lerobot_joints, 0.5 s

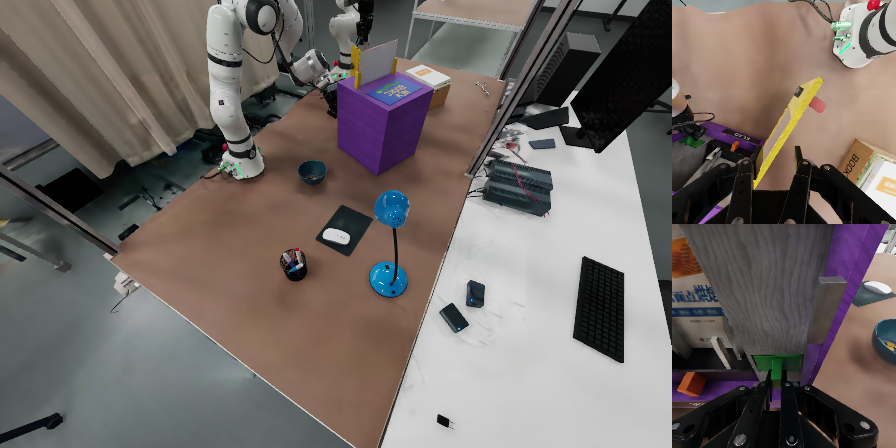R joints 45 19 29 -127 -67 114 142, 304 -90 142, 70 -26 -67, -36 -93 -1, 13. L joints -37 -33 -12 -135 -6 102 136, 237 232 398, 0 0 -100, 2 100 0, 45. Camera 856 -1144 861, -29 51 -81, 87 49 -1
{"right_j1.pos": 44.7, "right_j2.pos": 18.8, "right_j3.pos": 29.2, "right_j4.pos": -127.4, "right_j5.pos": -67.1, "right_j6.pos": 113.9, "right_j7.pos": 141.9, "right_grip.pos": 15, "left_j1.pos": -37.3, "left_j2.pos": -33.4, "left_j3.pos": -12.0, "left_j4.pos": -135.0, "left_j5.pos": -6.3, "left_j6.pos": 101.8, "left_j7.pos": 135.7, "left_grip.pos": 50}

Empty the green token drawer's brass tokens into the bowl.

{"right_j1.pos": 44.5, "right_j2.pos": 18.7, "right_j3.pos": 29.1, "right_j4.pos": -127.6, "right_j5.pos": -67.3, "right_j6.pos": 114.2, "right_j7.pos": 141.8, "right_grip.pos": 32, "left_j1.pos": -37.3, "left_j2.pos": -33.4, "left_j3.pos": -12.0, "left_j4.pos": -135.0, "left_j5.pos": -6.3, "left_j6.pos": 101.8, "left_j7.pos": 135.7, "left_grip.pos": 50}
